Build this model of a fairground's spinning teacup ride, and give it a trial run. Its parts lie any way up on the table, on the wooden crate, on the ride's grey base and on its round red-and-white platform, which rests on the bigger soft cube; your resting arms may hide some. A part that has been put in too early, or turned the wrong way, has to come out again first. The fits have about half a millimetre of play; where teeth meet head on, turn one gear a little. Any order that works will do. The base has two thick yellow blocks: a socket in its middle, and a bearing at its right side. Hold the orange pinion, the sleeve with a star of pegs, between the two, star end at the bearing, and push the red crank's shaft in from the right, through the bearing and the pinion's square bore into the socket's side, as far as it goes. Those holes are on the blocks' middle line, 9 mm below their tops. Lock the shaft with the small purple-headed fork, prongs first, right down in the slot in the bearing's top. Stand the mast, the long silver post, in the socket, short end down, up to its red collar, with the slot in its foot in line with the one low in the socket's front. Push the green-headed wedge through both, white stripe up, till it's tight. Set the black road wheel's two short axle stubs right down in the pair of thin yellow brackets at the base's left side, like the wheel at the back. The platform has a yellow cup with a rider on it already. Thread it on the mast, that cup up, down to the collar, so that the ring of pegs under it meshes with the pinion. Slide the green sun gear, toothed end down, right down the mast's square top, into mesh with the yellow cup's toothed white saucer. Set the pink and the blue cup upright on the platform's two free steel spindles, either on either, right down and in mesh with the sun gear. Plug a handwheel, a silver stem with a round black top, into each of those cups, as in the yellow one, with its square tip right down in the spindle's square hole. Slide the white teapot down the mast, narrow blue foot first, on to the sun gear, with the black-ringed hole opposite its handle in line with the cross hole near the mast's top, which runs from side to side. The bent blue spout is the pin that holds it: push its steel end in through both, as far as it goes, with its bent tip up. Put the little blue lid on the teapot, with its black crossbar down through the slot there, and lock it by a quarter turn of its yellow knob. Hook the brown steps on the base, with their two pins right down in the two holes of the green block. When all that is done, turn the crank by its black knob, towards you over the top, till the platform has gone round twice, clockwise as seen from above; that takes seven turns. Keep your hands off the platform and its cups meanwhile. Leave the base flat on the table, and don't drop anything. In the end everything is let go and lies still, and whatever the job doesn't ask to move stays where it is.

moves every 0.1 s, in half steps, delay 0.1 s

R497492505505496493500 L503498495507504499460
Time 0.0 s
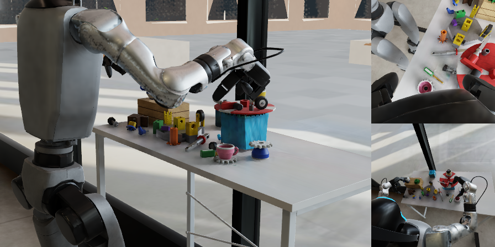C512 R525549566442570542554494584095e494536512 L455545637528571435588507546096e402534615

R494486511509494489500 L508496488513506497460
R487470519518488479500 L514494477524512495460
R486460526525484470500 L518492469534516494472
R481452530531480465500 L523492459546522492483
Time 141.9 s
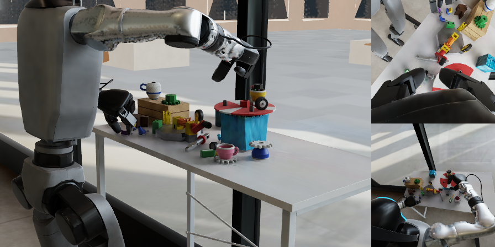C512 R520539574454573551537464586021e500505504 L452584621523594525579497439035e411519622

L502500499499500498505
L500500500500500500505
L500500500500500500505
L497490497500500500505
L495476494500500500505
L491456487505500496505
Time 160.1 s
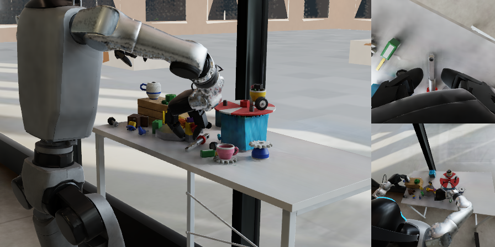C512 R501580581502599515411495545027e502523528 L461536633535579451593476527036e394517620

R497502500 L498496504
R497504500
R496504498
hold
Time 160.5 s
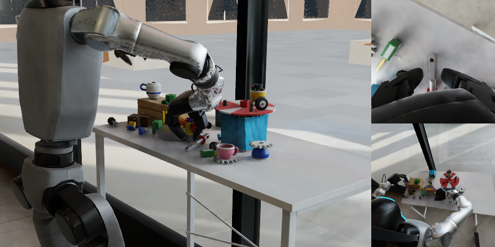C512 R501581581502599514411496544027e502523528 L461535634536579451593475528036e394517620

hold
hold
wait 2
R501508502
R503518503
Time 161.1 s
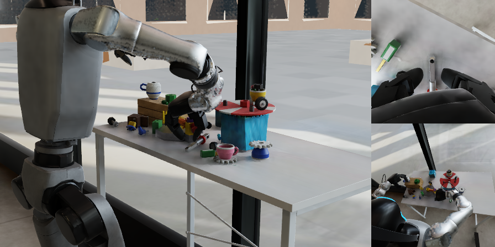C512 R500581581502599514410496544027e502523529 L461535634536579451593475528036e394517620

R503518503
R506518500
R506518500
R503520500
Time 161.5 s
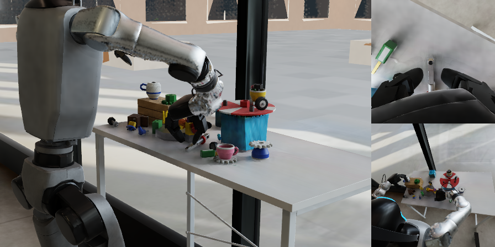C512 R501584582502599515410495544027e501525530 L461535634536579451593475528036e394517620

R504516499
R503514500
R503514500
R502512499
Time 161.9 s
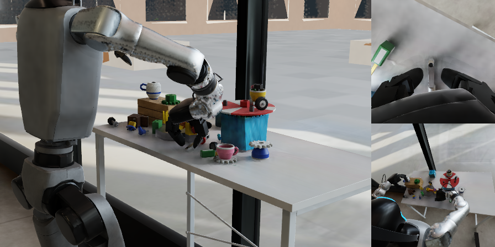C512 R501586582502599515411495544027e501526532 L461535634536579451593475528036e394517620

R502508496
R500508497499498498471
R499510498499498498471
R502508499499498498481
